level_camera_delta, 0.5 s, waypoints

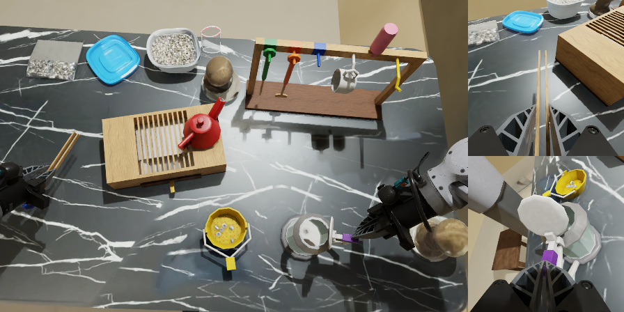R 278 706 60, -64 67 -37, 5 52 85, 0. L -383 774 203, 31 70 64, 90 -1 -43, 14. Camera 854, 4 95 30, 100 -4 0

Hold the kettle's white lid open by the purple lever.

R500500500500500500500 L581475478544540528497
